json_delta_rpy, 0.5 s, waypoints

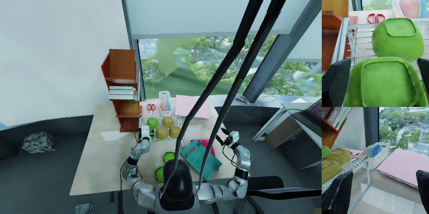R 315 -306 290, 87 50 1, 50 -87 -1, 63. L 411 140 213, 93 -5 -36, -5 -100 0, 66. Camera -115 66 1021, 67 -3 -74, -6 -100 -1

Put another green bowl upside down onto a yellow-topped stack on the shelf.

{"right": {"position": {"x": 0.0, "y": 0.1, "z": 0.0}, "grip": 0.75}, "left": {"position": {"x": 0.2, "y": -1.1, "z": 19.8}, "rotation": {"roll": 0.1, "pitch": -0.2, "yaw": -0.5}, "grip": 0.82}}
